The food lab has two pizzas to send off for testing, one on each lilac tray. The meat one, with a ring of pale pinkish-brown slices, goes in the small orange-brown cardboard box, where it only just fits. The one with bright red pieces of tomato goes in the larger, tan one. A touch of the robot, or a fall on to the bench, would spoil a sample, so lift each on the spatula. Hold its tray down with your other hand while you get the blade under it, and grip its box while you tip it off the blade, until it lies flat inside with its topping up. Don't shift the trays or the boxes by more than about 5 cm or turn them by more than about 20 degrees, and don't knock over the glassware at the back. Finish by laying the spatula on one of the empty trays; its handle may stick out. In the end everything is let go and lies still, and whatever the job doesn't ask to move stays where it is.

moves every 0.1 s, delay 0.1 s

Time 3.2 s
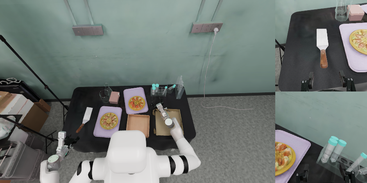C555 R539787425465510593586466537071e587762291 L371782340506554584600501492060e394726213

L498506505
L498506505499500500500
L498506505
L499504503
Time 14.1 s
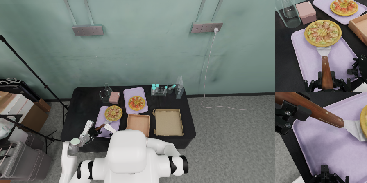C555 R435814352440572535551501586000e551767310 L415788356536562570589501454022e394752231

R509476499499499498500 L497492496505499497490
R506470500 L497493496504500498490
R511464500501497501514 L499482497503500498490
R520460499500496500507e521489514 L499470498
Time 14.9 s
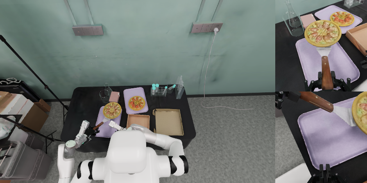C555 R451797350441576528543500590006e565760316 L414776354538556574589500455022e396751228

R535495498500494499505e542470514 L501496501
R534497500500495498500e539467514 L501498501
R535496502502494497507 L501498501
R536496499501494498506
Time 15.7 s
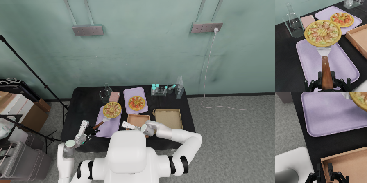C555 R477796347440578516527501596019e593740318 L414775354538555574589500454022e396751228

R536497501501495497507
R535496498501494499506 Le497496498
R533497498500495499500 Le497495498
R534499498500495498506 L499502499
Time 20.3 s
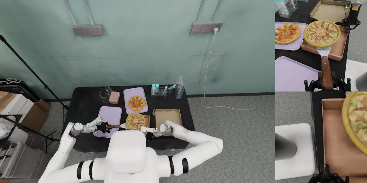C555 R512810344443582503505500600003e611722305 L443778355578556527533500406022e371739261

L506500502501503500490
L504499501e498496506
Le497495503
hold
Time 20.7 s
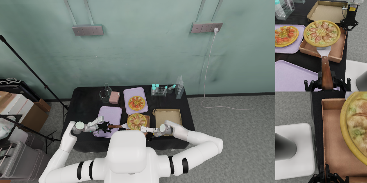C555 R512810344443582503505500600003e611722305 L445778356579556525530501405022e370739264

hold
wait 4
L506499496498500505490
L513498492496500510490
L519491495496501514490
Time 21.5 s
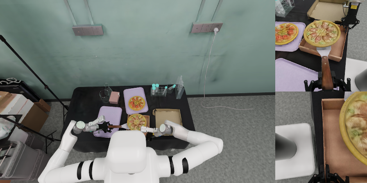C555 R512810344443582503505500600003e611722305 L447779355574563524531499405022e370738268

L521487501496501516490
L521481506498502516490
L522478505498502514490
L507479502499502510490
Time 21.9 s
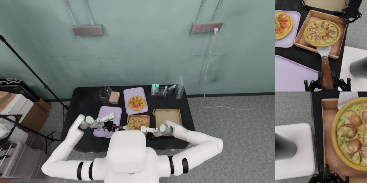C555 R512810344443582503505500600003e611722305 L453775355559578518532498405022e370736278

L491481497500502507490e490473512
L481484495499500509490e487466505
L479483495499500511490
L491481497498500510490
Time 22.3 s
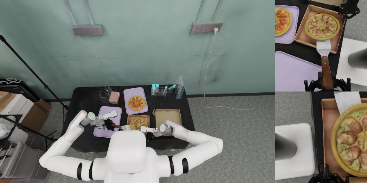C555 R512810344443582503505500600003e611722305 L450767353548586514530499405022e368727288

L499480502498500510490
L505479503498501510490e500448530
L504478504499500511490e499419525
L486476503500498510490e496429506
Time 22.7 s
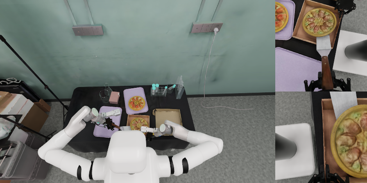C555 R512810344443582503505500600003e611722305 L452761352540591509528498404022e368717295

L473472501501498509490e495447490
L467471501502498505490e492467477
L469476498
L475483498502498499490
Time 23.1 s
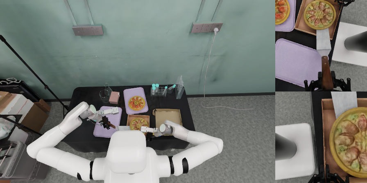C555 R512810344443582503505500600003e611722305 L443752350532594509529499404022e366699292

L480486498502498498490
L485492497501499498490
L490496498
L492498498500500498490e498496487
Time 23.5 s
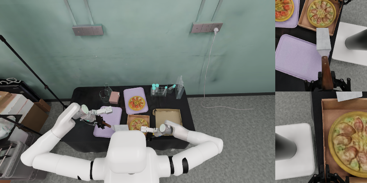C555 R512810344443582503505500600003e611722305 L436746349534593511530500405022e363698284

L493498498501500497490e498496486
L491496501502499498490
L493497500
L496499499
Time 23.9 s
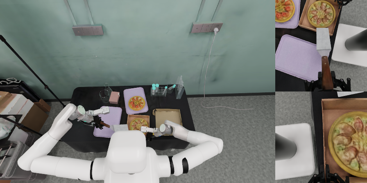C555 R512810344443582503505500600003e611722305 L434745348537592512529501404022e363698279

L498500500
hold
L498501500
L498501500
hold
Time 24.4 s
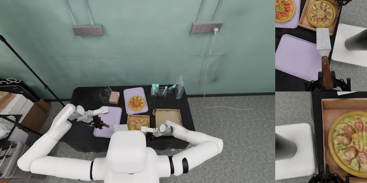C555 R512810344443582503505500600003e611722305 L434745348537592512529501404022e363698279

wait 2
R500500500500500500514 L496504515500499498490
R500500499500500500513 L493507529501498496490
R500500499500500500509 L493508525500498497490
R501497498 L494508524500498498490
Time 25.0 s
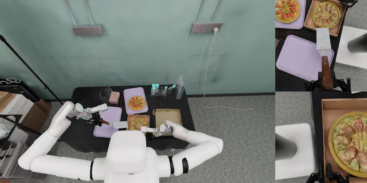C555 R512810344443582503505500600013e611722305 L431746355540591514531501405022e363698281

R502495498 L494509530501498497490
R503494499 L493509528500498497490
R506482502 L493509528500498498490
R508469503 L493509532501498497490
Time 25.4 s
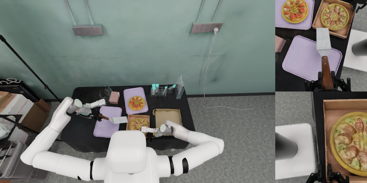C555 R513806343443582502505501600014e613720303 L428750368543589516533501406022e364697287

R508468506 L494509529500498497490
R505477519501506499500 L493510528500498498490
R503484532501510499500 L494510529501498497490
R500487536501509499500 L494510529500498497490
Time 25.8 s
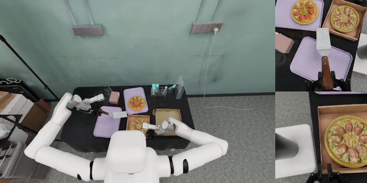C555 R515797347444583505510502599014e614717302 L425752379546587518535501406022e366697293

R499491537501510498494 L494512528500498497490e509496519
R497493539501510498494 L495514528500498497490e509497519
R497494538500510499500 L492514529501498498490
R498496539501511499500 L494513527501498498490
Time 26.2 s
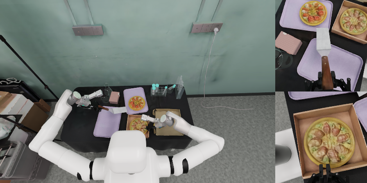C555 R515794361447584512525502597007e611718307 L422757390550584520538500407022e369696301

R499498539501511499500 L495515525500498498490
R498498538500510499500 L496515525500498498490
R499499539500511498500 L498509515
R499500539500511498500 L500503504
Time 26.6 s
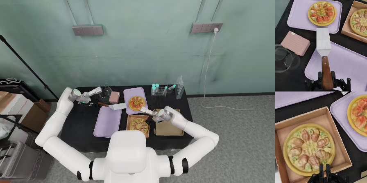C555 R514794377451585520540501592007e606722314 L420762400551583522540500408022e373698308

R499501538500510499500
R500502538500511499493
R501503538500511499493
R501504537500511499500
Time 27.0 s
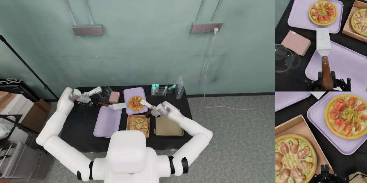C555 R514795394458586528556501583000e599726322 L420762401551583523540500408022e374698309

R501510535500511499500
R500514532499510499500
R501515527499508499500 Le501494501
R500509518500505499500 Le501493501
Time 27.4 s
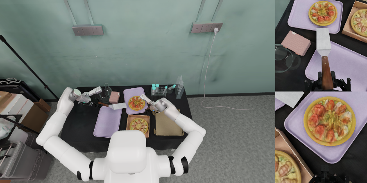C555 R515798406463587533566500575000e592729327 L420762401552583522540500408022e374698309

R500512511500503500500
R500515507499503500500
R502516505
R500513504e495498504
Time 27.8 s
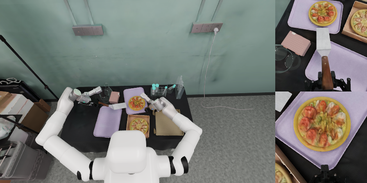C555 R515803411465587534570500572000e588731329 L420762401551583523540500408022e374697309

R501511504500501499500e497497504
R502507505
R501505505501501500500
R501506504
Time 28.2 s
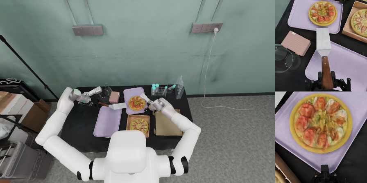C555 R515807412465587534570500571000e586731330 L420762401551583523540500408022e374697309

R502508503500502499500
R501507501
R500504500
Le501495501
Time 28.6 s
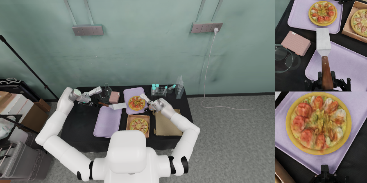C555 R515809413467587535571499570000e585732331 L420762401551583523540500408022e374696309

Le501495501
hold
hold
hold
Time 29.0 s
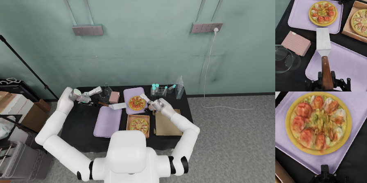C555 R515809413467588535571499570000e585732331 L420762401551583523540500408022e374696309

hold
hold
hold
hold
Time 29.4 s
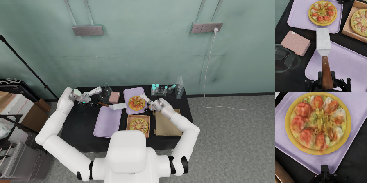C555 R515809413467588535572499570000e585732331 L420762401551583522540500408022e374696309

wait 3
R500507501 L505508503
R500514502499500501500 L509516505501501500490
R499515499 L509519503
R500512499 L506517502
